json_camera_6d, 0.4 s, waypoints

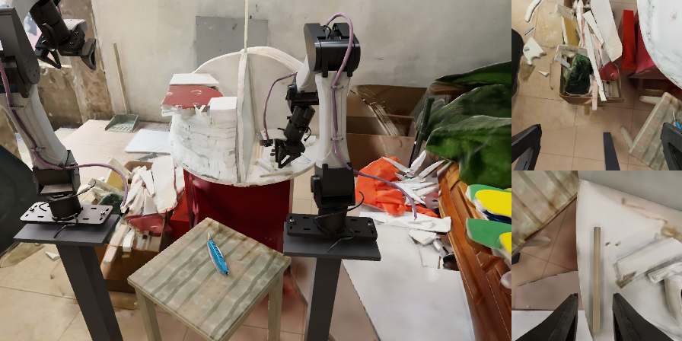R 75 -27 1114, -35 79 51, -21 -60 78, 25. L -481 -281 960, 1 50 87, 100 4 -3, 90. Camera 1158, 0 -85 -52
{"right": {"position": [0.075, -0.027, 1.114], "rotation": [-0.912, -0.167, -0.375, -0.210, -0.595, 0.776], "gripper": 0.025}, "left": {"position": [-0.481, -0.281, 0.960], "rotation": [0.054, -0.867, 0.495, 0.999, 0.042, -0.035], "gripper": 0.090}}

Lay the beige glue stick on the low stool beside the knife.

{"right": {"position": [0.071, 0.002, 1.135], "rotation": [-0.906, -0.194, -0.376, -0.202, -0.582, 0.787], "gripper": 0.025}, "left": {"position": [-0.481, -0.281, 0.959], "rotation": [0.054, -0.867, 0.495, 0.999, 0.042, -0.035], "gripper": 0.090}}
